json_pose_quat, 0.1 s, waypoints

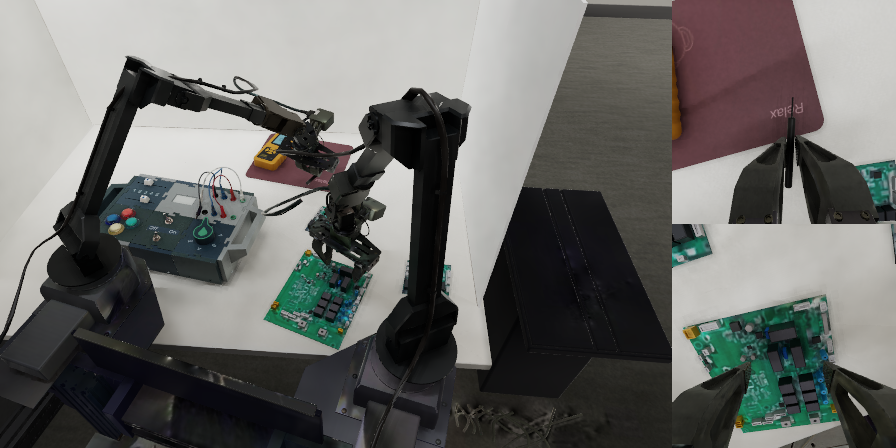R 209 -118 54, 1 2 -100, -37 -93 -2, 67. L 487 33 59, 38 -8 -92, -23 -97 -1, 7. Camera -368 -282 819, 66 20 -72, 29 -96 0
{"right": {"position": [0.209, -0.118, 0.054], "rotation": [0.010, -0.982, 0.188, -0.004], "gripper": 0.067}, "left": {"position": [0.487, 0.033, 0.059], "rotation": [0.018, 0.973, -0.116, 0.200], "gripper": 0.007}}

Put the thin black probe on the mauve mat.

{"right": {"position": [0.207, -0.119, 0.055], "rotation": [0.007, -0.987, 0.160, -0.012], "gripper": 0.068}, "left": {"position": [0.512, 0.033, 0.066], "rotation": [0.022, 0.972, -0.100, 0.212], "gripper": 0.000}}
